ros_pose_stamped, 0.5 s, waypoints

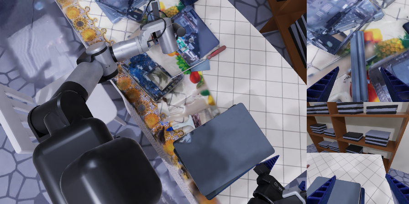R 498 -289 307, 95 17 -26, 18 -98 -1, 103. L 498 501 63, 24 67 -70, 94 -33 1, 90. Camera 170 -7 1012, 11 18 -98, 85 -53 0
right_pose: {position: {x: 0.4975, y: -0.2886, z: 0.3070}, orientation: {x: -0.790, y: -0.068, z: -0.606, w: 0.058}}
right_gripper: {position: 0.1034}
left_pose: {position: {x: 0.4979, y: 0.5015, z: 0.0628}, orientation: {x: -0.752, y: -0.534, z: -0.317, w: 0.219}}
left_gripper: {position: 0.0902}

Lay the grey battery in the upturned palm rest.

right_pose: {position: {x: 0.4977, y: -0.2886, z: 0.3069}, orientation: {x: -0.790, y: -0.068, z: -0.606, w: 0.058}}
left_pose: {position: {x: 0.5095, y: 0.5468, z: 0.0184}, orientation: {x: -0.730, y: -0.550, z: -0.336, w: 0.228}}
left_gripper: {position: 0.0598}
